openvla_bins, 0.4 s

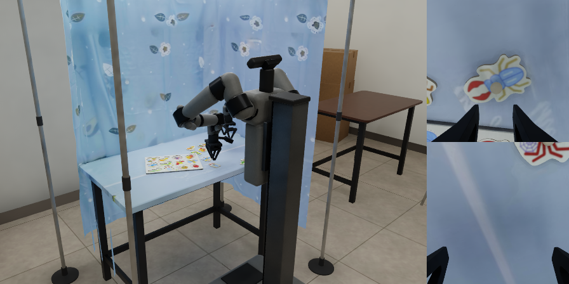R 85 -38 2258, 0 93 36, -36 -34 87, 88. L 0 83 2022, 0 94 34, 35 31 -88, 28. Camera 820, 0 -94 -34

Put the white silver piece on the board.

129 129 128 128 128 128 254 126 135 129 128 128 128 82
